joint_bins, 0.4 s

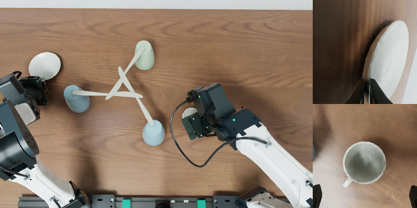R joints 29 77 48 -38 0 0, 263 -108 107, 34 18 -92, 47 -88 0, 91. L joints 30 115 50 23 21 -73, 423 437 24, 78 5 -63, 62 6 78, 8. Camera 28 35 899, 34 -1 -94, 0 -100 1

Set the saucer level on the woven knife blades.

128 128 128 128 128 128 255 128 120 131 115 128 128 0
